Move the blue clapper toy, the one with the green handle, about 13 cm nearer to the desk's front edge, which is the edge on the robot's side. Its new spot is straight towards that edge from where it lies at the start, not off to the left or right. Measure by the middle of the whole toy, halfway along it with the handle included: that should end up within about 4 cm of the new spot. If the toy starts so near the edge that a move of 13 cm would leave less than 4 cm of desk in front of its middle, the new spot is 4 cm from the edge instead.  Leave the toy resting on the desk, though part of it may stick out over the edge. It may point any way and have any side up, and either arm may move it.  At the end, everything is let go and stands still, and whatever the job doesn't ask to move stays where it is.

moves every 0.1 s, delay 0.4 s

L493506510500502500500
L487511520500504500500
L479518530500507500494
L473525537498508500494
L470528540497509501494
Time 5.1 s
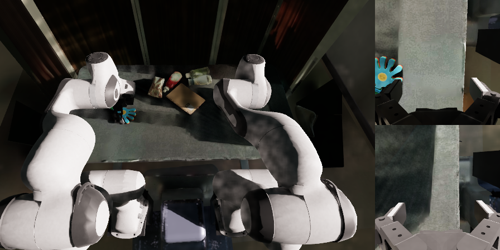C560 R553711378499600494500494400085e555622264 L429708381500600500502500400085e431622263

L469529543497509501500
L469529543497509502500
L470528542497509502500
L470528542497509502492
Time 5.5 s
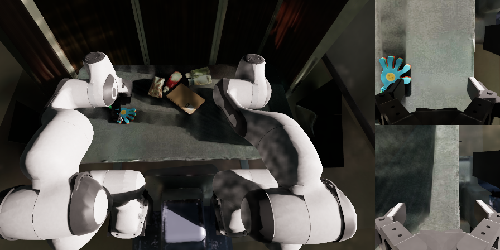C560 R553711378499600494500494400085e555622264 L425711387501600503496503400079e430620269

L470529541498509502492
L470529541498509502493
L469530540498509502500
L470531540498509502500
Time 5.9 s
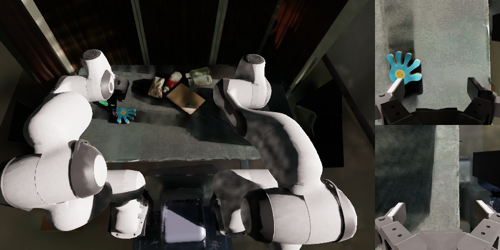C560 R553711378499600494500494400085e555622264 L417718398501600502488502401079e428615284

L470531540498509501500
L471532540498509501492
L473534540499509500492
L475534539499509499493
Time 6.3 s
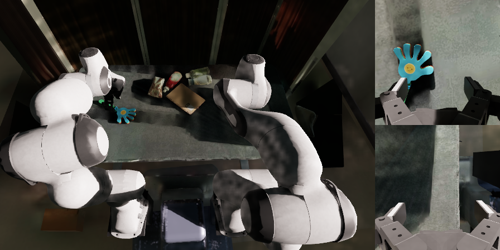C560 R553711378499600494500494400085e555622264 L410725408501600502480502402072e427614299

L476536538499509499500
L476537538499508499500
L476537537499508499500
L477540536499508499500
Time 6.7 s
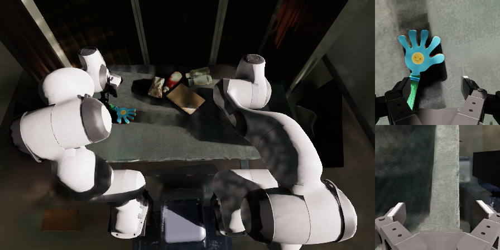C560 R553711378499600494500494400085e555622264 L402733418499600501472501404064e425616314

L478542535499508499500
L479543534499508499500
L482543531500508499500
L486541527500508499500
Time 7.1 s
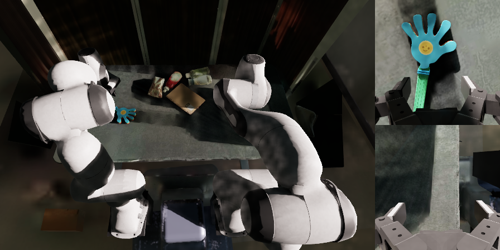C560 R553711378499600494500494400085e555622264 L396741426499600501465500406064e424619326

L489536523500507498500
L493528517500505498500
L495523514500504498500
L497520511501503498500
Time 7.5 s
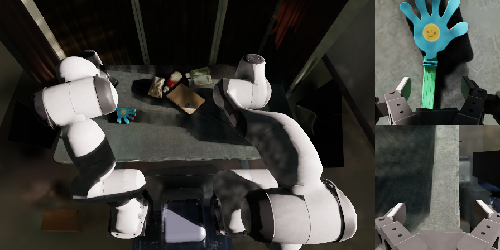C560 R553711378499600494500494400085e555622264 L389753435498600500457499410064e422626340

L498518509501503498500
L498517508501503498500
L498517507
L498516506
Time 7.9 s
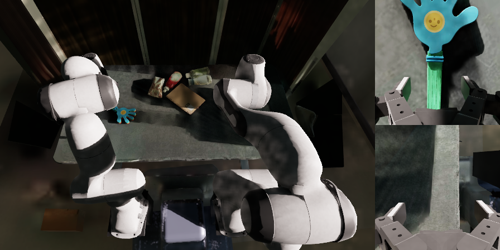C560 R553711378499600494500494400085e555622264 L386760439498600499452498412064e420631347

L499517506501502498500
L499517506
L500514505
L500511505
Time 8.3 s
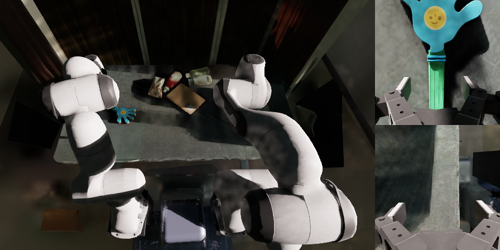C560 R553711378499600494500494400085e555622264 L386764439499600499450499413064e420633349

L500508505
L500506505
L499506505
L499506504
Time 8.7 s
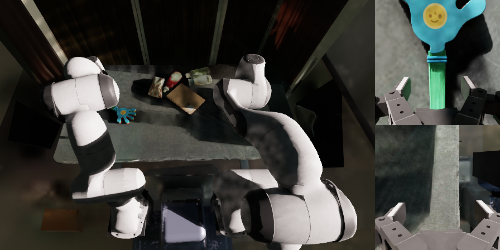C560 R553711378499600494500494400085e555622264 L386766440499600499450499414064e419634351

L499505502
L500503501
hold
hold
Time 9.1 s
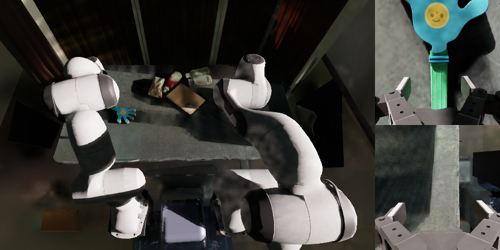C560 R553711378499600494500494400085e555622264 L386767440500600500449500414064e419635351

L501498500
hold
hold
hold
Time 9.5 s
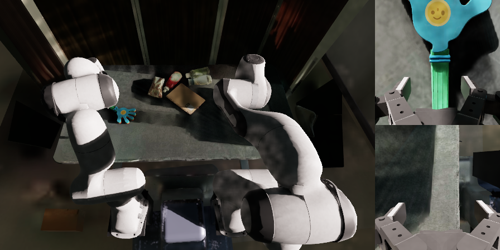C560 R553711378499600494500494400085e555622264 L386769441500600500449500414064e418636352

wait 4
L500505497
L499509495
L499513494
L498515493
L498516495500501501500
L498516496
L498515497
L499515498
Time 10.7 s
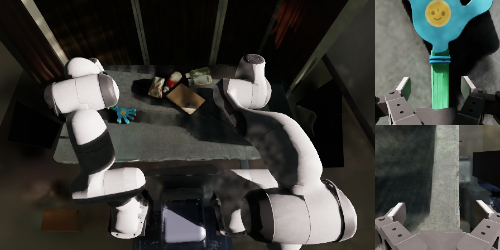C560 R553711378499600494500494400085e555622264 L386769441500600500449500414064e418636353

L499513498
L499510498
L500507499
L500505499
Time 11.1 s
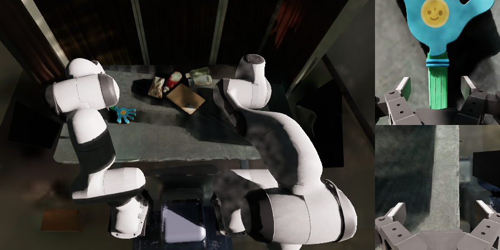C560 R553711378499600494500494400085e555622264 L386772440500600500449500414064e418637354

L500504499
L500503499
L500503499
L500502499
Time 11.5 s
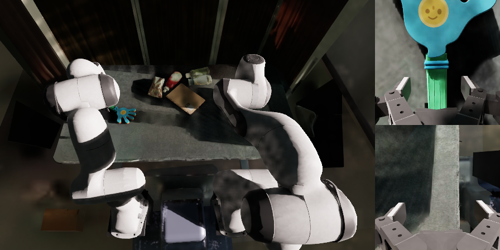C560 R553711378499600494500494400085e555622264 L385775440500600500449500414064e418638355

hold
hold
hold
hold
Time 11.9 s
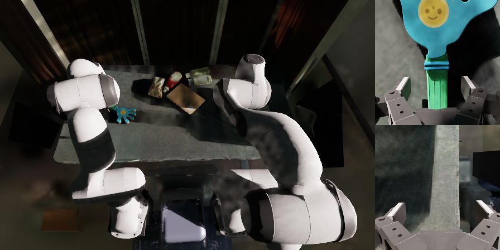C560 R553711378499600494500494400085e555622264 L385776440500600500448500414064e418639355

L500499500500500500460
L500499500500500500460
L500499500500500500460
L500499500500500500460
L500499500500500500468
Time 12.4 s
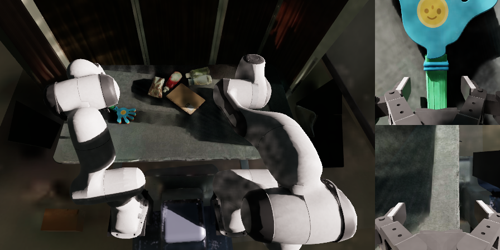C560 R553711378499600494500494400085e555622264 L385776439500600500448500414064e417639355

L500499500500500500475
L500499500500500500475
L500499500500500500475
hold
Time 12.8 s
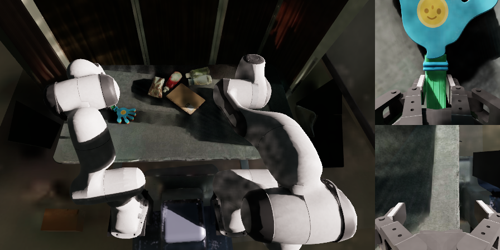C560 R553711378499600494500494400085e555622264 L385776439500600500448500414025e417639355

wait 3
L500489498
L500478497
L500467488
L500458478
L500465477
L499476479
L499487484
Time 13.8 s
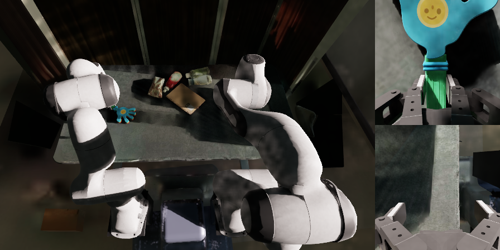C560 R553711378499600494500494400085e555622264 L385774440500600501448501414025e418638354

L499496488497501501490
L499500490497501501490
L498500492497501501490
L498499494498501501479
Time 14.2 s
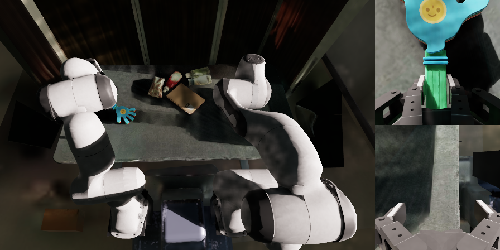C560 R553711378499600494500494400085e555622264 L386765437501600502449502414025e418632348

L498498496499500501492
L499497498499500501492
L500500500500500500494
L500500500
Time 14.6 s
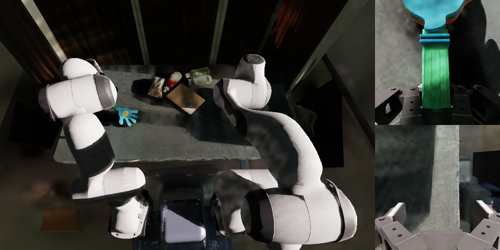C560 R553711378499600494500494400085e555622264 L386765435501600501448501414008e418631347

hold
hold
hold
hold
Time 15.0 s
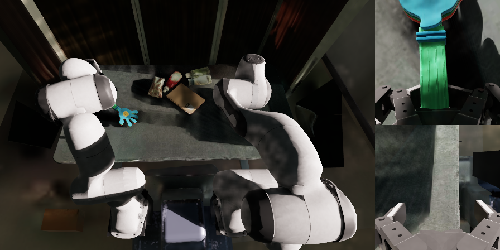C560 R553711378499600494500494400085e555622264 L385765434500600500448500415000e418631347

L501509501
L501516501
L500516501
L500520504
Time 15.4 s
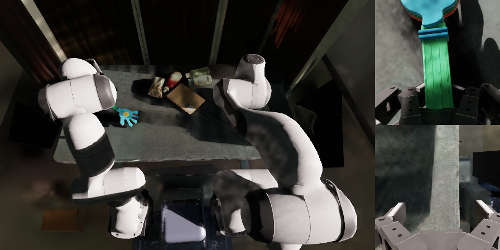C560 R553711378499600494500494400085e555622264 L385765434500600500448500415000e418631347

L500522506
L500523507
L500522507
L500520508
L501518508
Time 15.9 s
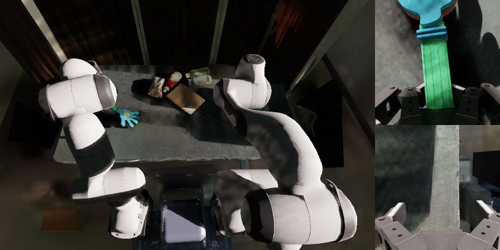C560 R553711378499600494500494400085e555622264 L385767433500600499448499415000e418632347

L501517509
L501517509
L501516509
L501513509
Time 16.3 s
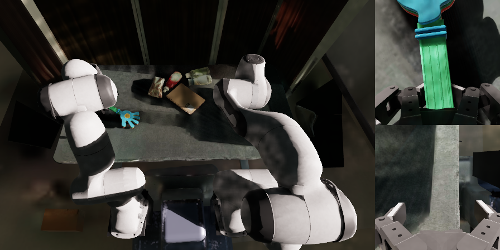C560 R553711378499600494500494400085e555622264 L385771432500600498448498415000e418634350

L501511509
L501509510
L501508510
L500508510
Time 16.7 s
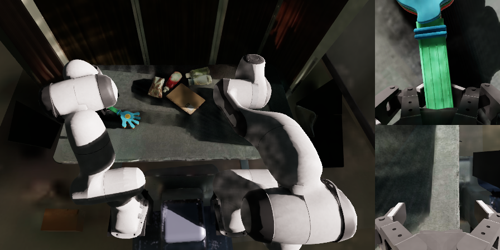C560 R553711378499600494500494400085e555622264 L385774432499600498448498415000e418635351

L500508509
L499506507
L499504505
L499501503
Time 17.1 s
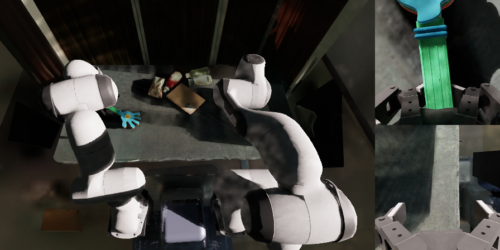C560 R553711378499600494500494400085e555622264 L385774432499600499448498415000e418635351

L500499502
L500498500
L501498499
L501498498
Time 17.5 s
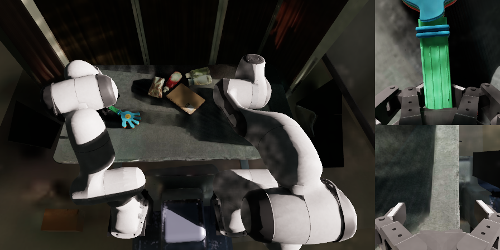C560 R553711378499600494500494400085e555622264 L385777434500600500448500414000e417637353

L501498498
L501498498
L501498498
L501498498
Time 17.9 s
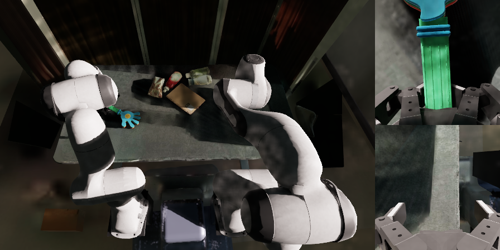C560 R553711378499600494500494400085e555622264 L385777435500600500448500415000e417637353

L501498498
L501498498
L501498498499500500540
L501498498499500500540
L501498498499500500540
L501498498500500500540
L500498499500500500535
L500499498500500500523
L500500498499500500511
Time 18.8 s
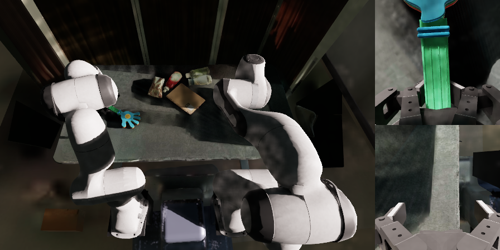C560 R553711378499600494500494400085e555622264 L385777435500600500448500415020e417637353

L500501498
hold
hold
hold
